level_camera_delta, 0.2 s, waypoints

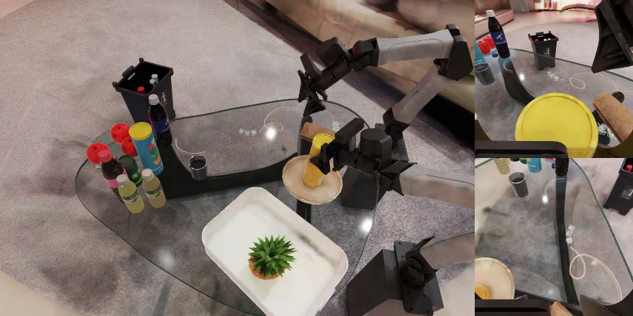R 231 707 785, -70 71 -8, -10 0 99, 72. L 258 733 587, -62 36 70, 75 0 66, 63. Camera 869, 0 78 62, 100 0 0

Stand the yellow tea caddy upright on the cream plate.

R500500500500500500502 L500500500500500500494
